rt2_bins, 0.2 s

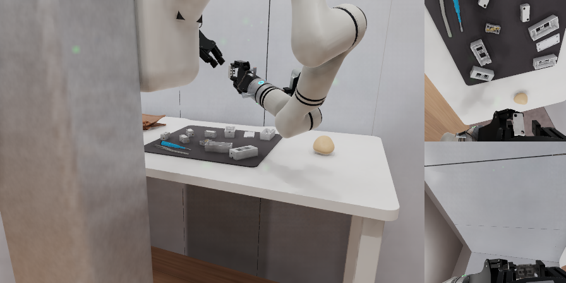R 352 -62 238, 65 72 23, 22 11 -97, 35. L 354 -5 268, 1 -69 -73, 97 -16 16, 34. Camera -517 -386 295, 87 40 -28, 41 -91 0

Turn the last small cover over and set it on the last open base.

0 128 127 130 135 128 127 136 127 124 132 123 128 126 120
